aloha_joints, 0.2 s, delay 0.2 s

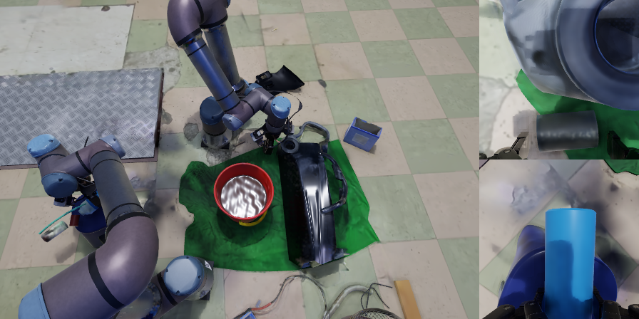R joints 220 -89 110 -99 -87 -102, -381 -102 176, 10 -20 -97, 79 -59 20, 53. L joints 52 -108 154 -133 -93 143, 250 282 20, -9 0 -100, 0 -100 0, 86. Camera 179 -367 1136, -4 45 -89, 100 9 0
[0.912, -1.879, 2.687, -2.316, -1.624, 2.499, 0.98, 3.841, -1.546, 1.917, -1.723, -1.523, -1.786, 0.60]

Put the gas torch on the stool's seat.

[0.910, -1.862, 2.698, -2.346, -1.622, 2.500, 0.53, 3.842, -1.541, 1.930, -1.740, -1.523, -1.784, 1.00]
